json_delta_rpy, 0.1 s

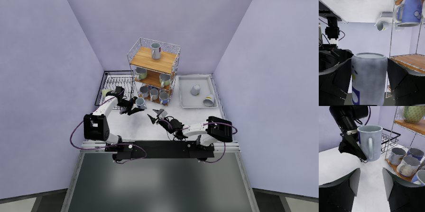R 187 55 222, 67 73 15, 73 -68 8, 49. L 255 128 197, 3 -77 -64, 100 4 -1, 63. Camera -181 -1 956, 50 0 -87, -1 -100 -1

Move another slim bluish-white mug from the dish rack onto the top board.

{"right": {"position": {"x": 3.6, "y": 7.6, "z": 1.9}, "rotation": {"roll": -0.7, "pitch": 0.4, "yaw": 0.9}, "grip": 0.53}, "left": {"grip": 0.24}}
